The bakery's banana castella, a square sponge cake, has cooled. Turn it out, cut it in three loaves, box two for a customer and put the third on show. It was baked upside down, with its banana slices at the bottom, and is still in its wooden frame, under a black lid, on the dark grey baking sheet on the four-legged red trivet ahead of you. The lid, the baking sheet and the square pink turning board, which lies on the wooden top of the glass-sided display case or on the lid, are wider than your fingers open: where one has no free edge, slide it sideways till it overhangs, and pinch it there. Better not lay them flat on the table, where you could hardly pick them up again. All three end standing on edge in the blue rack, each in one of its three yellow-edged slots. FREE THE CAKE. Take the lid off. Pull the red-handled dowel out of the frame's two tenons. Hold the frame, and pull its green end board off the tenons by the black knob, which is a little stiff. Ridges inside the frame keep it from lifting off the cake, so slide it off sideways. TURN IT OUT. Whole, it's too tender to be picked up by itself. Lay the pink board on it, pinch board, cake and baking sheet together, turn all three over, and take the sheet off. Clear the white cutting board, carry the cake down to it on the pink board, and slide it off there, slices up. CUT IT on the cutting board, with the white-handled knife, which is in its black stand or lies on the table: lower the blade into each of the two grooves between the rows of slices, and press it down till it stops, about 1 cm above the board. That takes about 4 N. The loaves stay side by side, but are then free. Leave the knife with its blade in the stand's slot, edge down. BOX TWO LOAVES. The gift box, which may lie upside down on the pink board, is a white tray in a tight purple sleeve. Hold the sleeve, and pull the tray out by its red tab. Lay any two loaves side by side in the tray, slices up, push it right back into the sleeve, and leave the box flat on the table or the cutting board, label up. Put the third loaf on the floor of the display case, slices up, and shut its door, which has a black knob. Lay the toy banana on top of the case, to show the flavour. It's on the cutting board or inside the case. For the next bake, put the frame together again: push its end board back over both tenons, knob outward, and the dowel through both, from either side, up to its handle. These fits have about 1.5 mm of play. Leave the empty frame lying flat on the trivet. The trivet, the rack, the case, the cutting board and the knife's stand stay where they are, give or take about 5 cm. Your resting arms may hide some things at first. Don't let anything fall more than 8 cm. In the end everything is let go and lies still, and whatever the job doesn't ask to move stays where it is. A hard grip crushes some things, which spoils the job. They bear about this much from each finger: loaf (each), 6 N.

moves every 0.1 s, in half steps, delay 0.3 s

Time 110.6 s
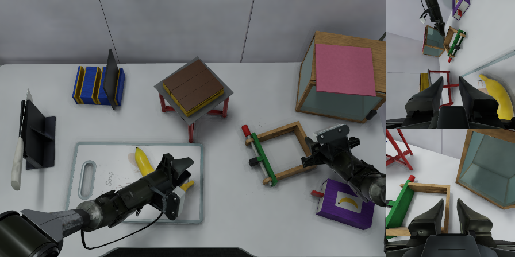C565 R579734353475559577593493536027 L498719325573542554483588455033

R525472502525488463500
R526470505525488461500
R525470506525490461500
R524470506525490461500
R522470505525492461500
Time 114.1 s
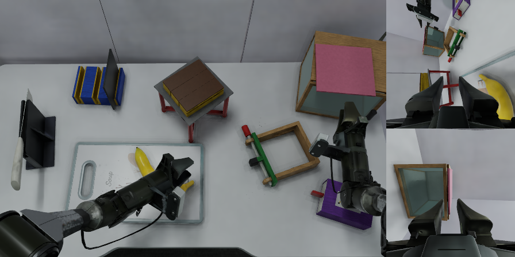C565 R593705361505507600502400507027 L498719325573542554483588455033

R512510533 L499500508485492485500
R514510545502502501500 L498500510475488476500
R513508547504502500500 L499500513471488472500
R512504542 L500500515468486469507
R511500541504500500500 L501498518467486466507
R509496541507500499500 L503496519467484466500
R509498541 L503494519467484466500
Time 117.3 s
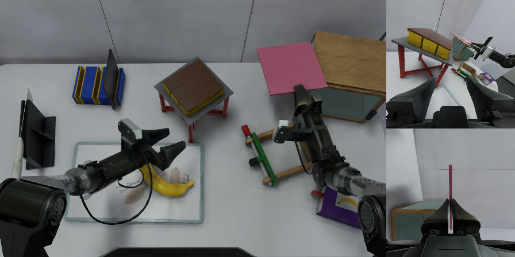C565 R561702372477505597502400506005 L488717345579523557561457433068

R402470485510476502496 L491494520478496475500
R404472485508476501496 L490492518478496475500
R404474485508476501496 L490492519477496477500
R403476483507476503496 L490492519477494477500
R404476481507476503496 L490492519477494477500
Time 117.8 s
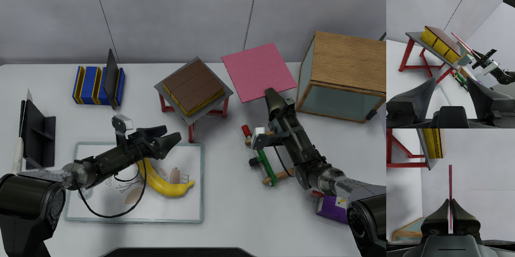C565 R544701369463504593501400505005 L486716348579521557556439444068

R405474477507476503496 L490492519478494475500
R406474475507476503496 L489492521478496475500
R412474476509478504496 L490492519480496476500
R419474476509480504496 L489492521478496475500
R429474478507482503496 L489490521476496475500
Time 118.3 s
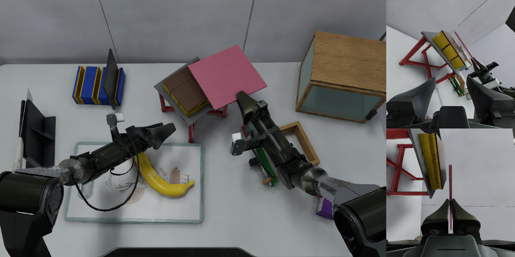C565 R524700366448504585501400505005 L483715352579519558547421461068

R441472481507486503496 L491490520479496478500
R461476485507490503496 L490490524476496475500
R478478491507494503496 L489488526475494472500
R489480495507496503496 L491490520479496478500
R491478496507498503496 L495490517483496480500
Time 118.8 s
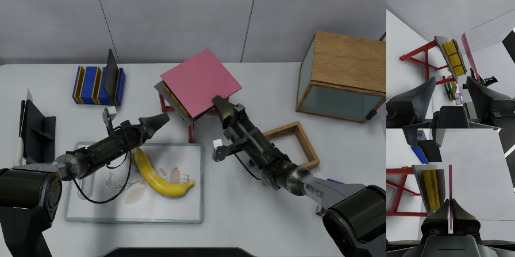C565 R510699362439503579501400504005 L480714356579516559535409478068

R491476496507498503496 L495490517486498483500
R493478497507498503496 L495490517484498482500
R496480498506498502496 L495492517487498486500
R498484499 L497492516487498486500
R498488499 L497492516487498484500
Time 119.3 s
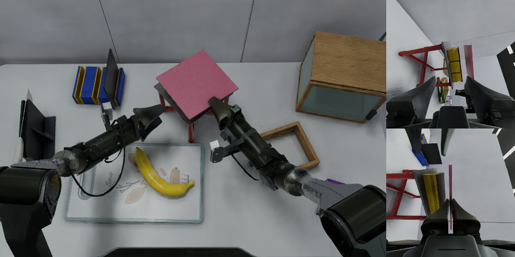C565 R508698361437502578501400504005 L478713359578514561522403494068

R500492500 L497492516488498486500
R500496500 L498494510493498491500
L499496506
L500498504
L500498504
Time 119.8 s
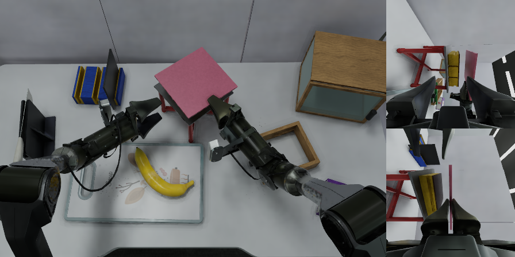C565 R508696361437500578501400502005 L478712361578512561512401505068

L500498504
L500498504
L500498504
hold
hold
hold
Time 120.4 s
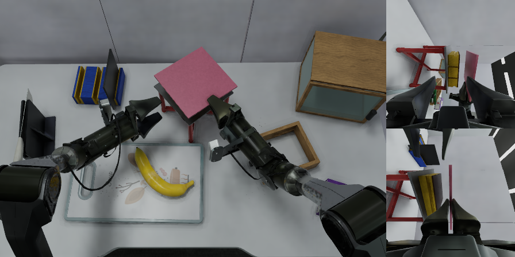C565 R508696361437500578501400501005 L478711362578512561511401506068

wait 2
R496512509
R490524519
R488534523500502500496
R489542521
R494540515
R498534510
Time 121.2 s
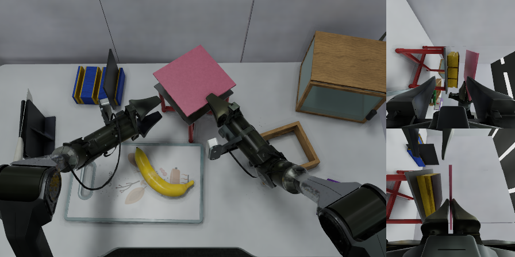C565 R507697363437499577502400500005 L478711362578511561510401505068

R499530506
R500530504
R503524503
R503516503
R503512503499504502516
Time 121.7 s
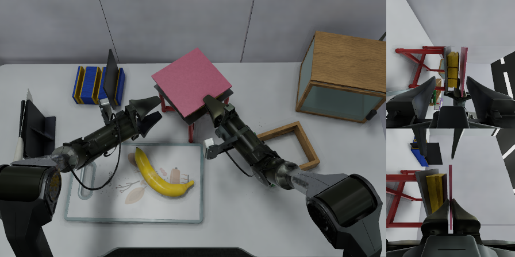C565 R505703365436499577501400500005 L478711362578511561510401505068

R504510502497504501516
R504512502498502499511
R504518502
R504516502
R502514501
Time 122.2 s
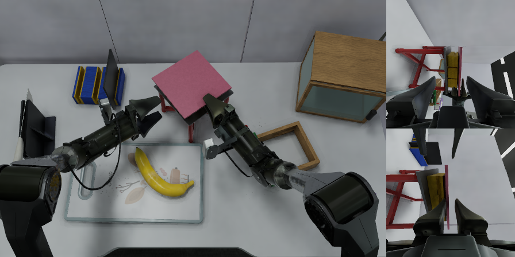C565 R505703365437497577503400499019 L478711362578511561510401505068

R502512501
R502510501
R510508487 L509498504503496497500
R520506474 L520498509504492495500
R524506464 L531498513505494493500
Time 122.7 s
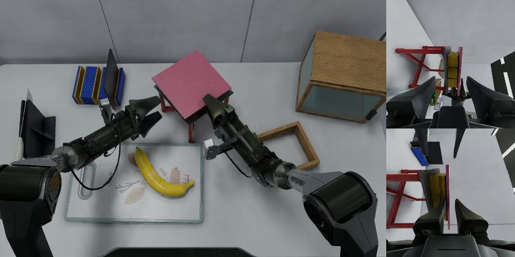C565 R505704365437498578502400500019 L478711362578511561510401505068

R526500463 L539500515502498494500
R535496454498500499500 L543498521505502493500
R544492443495502496500 L546496526505504493500
R547492435493500495500 L547498528505504493500
R546492437493500495500 L548498529505502493500
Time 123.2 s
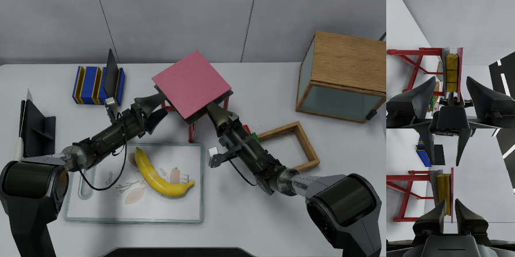C565 R508706360437500578502400501019 L482711365576507565507400503068

R531494459 L546498526503504493500
R515496476 L544498525502506494500
R505498489 L529500514
R503500493 L516500504
R501498492 L507504499497502501472
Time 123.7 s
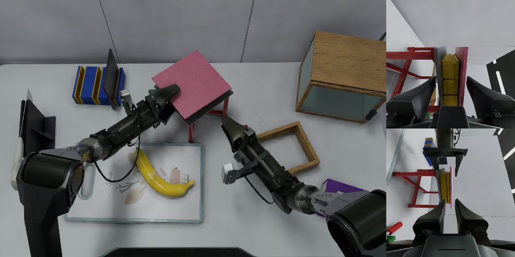C565 R517705350438504579499400505019 L490711372578501563503400498068

R501498492 L505504498497502501472
R501500494 L505504498497502501484
L505500498
L505500498
L505500498
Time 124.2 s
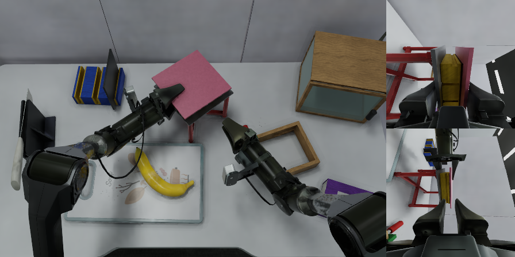C565 R517704349438505578499400505019 L492711373578500562502400498044

L505500498499500502506
L505500498
L505480498
L505458498500498500500
L505440498500492500500
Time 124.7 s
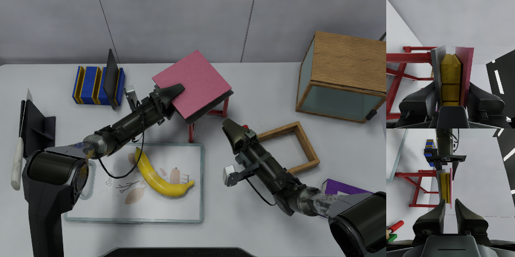C565 R517705349438505578499400505019 L493711373578500562501400498044

L503428497503488497500
L503420497505486493500
L499424502508488491500
L497424503511488489500
L495428502511490489500
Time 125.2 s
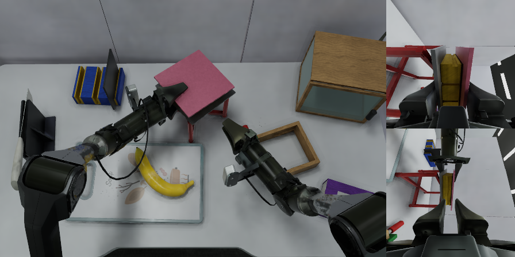C565 R517705349438505578499400505019 L494708373576507565507400503044

L496430500511490489500
L497432501511492489500
L497432501513492490500
L496432500513492490500
L496432500513492490500
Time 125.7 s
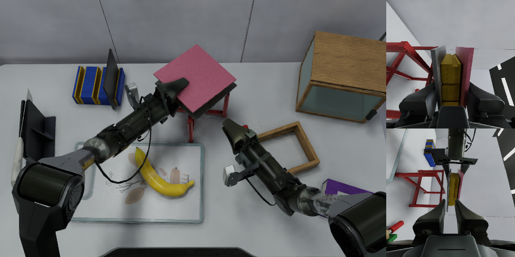C565 R517705349438505578499400505019 L495703373571508570507400505044

L496436500513494490500
L496442500513496490500
L496448500513498490500
L496450500513498490500
L496450500513498490500
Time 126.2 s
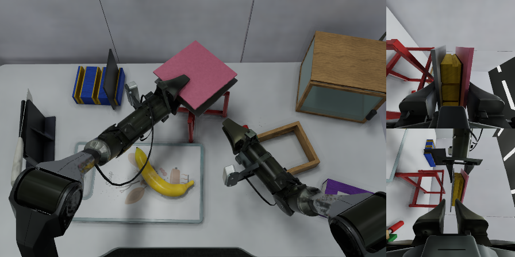C565 R517705349438505578499400505019 L495700373568508572507400505044

L496450500513498490500
L496456498511500489500
L498468499509500493500
L498480499506500496500
L497492501
